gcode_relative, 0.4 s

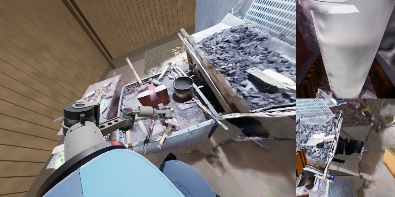R 430 -494 690, 78 2 -62, -40 -75 -53, 68. L 489 497 34, 1 56 -83, -58 -67 -46, 34. Base. Head 47 58. Camera 251 40 834, 29 64 -71, 65 -68 -35

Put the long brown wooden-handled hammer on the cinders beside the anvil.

T2 G91 G1 X-2.2 Y-4.4 Z13.0 A1.1 B-0.5 C-0.4 S0.0
